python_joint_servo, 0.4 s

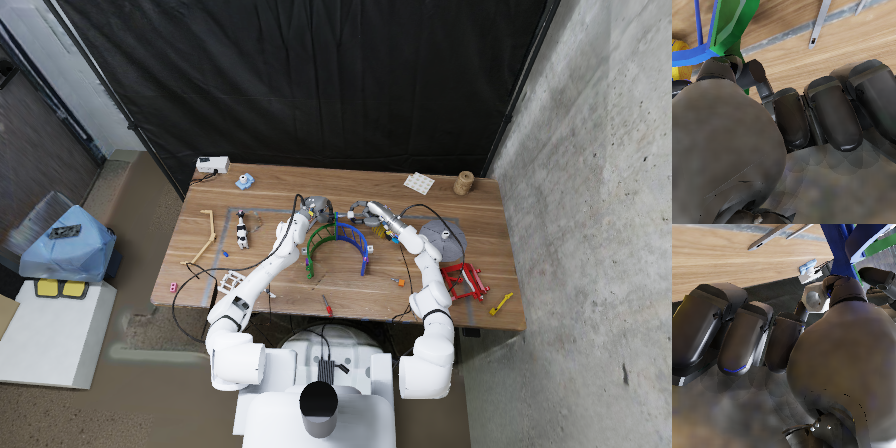R joints -12 -20 -44 -23 -2 56 13, 654 -45 150, 3 78 -62, -98 -9 -16, 23, tips -71 -147 229, -69 -179 230, -31 -138 134, -12 -143 127, 7 -146 125. L joints 28 27 39 -100 42 30 -30, 642 37 152, 6 -35 -93, 98 18 0, 19, tips -50 156 218, -50 185 219, -18 147 127, 0 153 117, 17 159 112. Camera -125 -11 1378, 51 2 -86, 5 -100 1
right.servo_j([-0.202, -0.357, -0.767, -0.394, -0.027, 0.982, 0.232])
right.gripper.move(0.023)
right.move_thumb(-0.071, -0.147, 0.229)
right.move_index(-0.069, -0.179, 0.230)
right.move_middle(-0.031, -0.138, 0.134)
right.move_ring(-0.012, -0.143, 0.127)
right.move_little(0.007, -0.146, 0.125)
left.servo_j([0.486, 0.465, 0.686, -1.752, 0.726, 0.523, -0.530])
left.gripper.move(0.019)
left.move_thumb(-0.050, 0.156, 0.218)
left.move_index(-0.050, 0.185, 0.219)
left.move_middle(-0.018, 0.147, 0.127)
left.move_ring(0.000, 0.153, 0.117)
left.move_little(0.017, 0.159, 0.112)

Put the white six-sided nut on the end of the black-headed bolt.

right.servo_j([-0.217, -0.356, -0.733, -0.422, -0.054, 0.970, 0.242])
right.gripper.move(0.000)
right.move_index(-0.069, -0.178, 0.230)
left.gripper.move(0.000)
